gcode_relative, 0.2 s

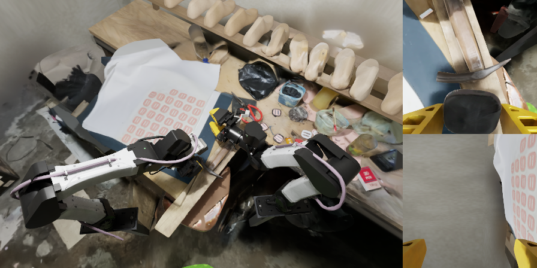R 309 -90 179, 72 69 -2, -2 -2 -100, 74. L 156 -10 133, 17 -58 -80, -88 -46 14, 45. Camera -134 -17 864, 48 -3 -87, -9 -100 -1

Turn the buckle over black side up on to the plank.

T1 G91 G1 X0.0 Y0.0 Z0.0 A0.0 B0.0 C0.0 S74.7
T2 G91 G1 X-15.6 Y-2.5 Z-12.0 A7.2 B3.5 C2.6 S39.1
